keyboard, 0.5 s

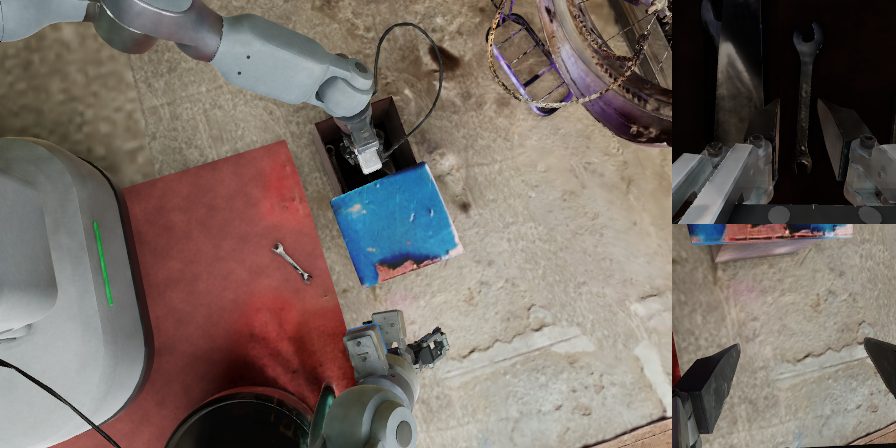R 131 827 -41, 33 89 30, 89 -40 22, 81. L 76 1083 328, 20 96 -20, -92 12 -37, 25. Camera 1110, 0 98 17, 100 0 0

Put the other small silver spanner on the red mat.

R> x1 L> f9 x1
